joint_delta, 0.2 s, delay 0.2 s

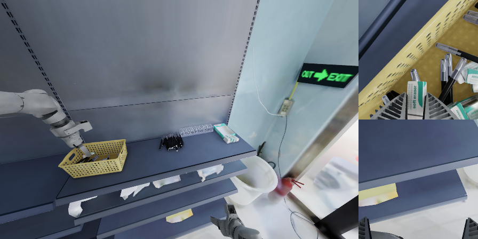R joints -86 0 -1 -113 0 -47 -1, 331 -227 -267, 49 -1 -87, 1 -100 1, 119. L joints -67 65 145 -62 -49 34 -57, 531 591 77, 12 -3 -99, -59 -81 -5, 22. Base. Camera 59 27 593, 86 0 -50, 0 -100 0

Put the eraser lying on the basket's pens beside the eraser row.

L448514519457518539487496 B500500500
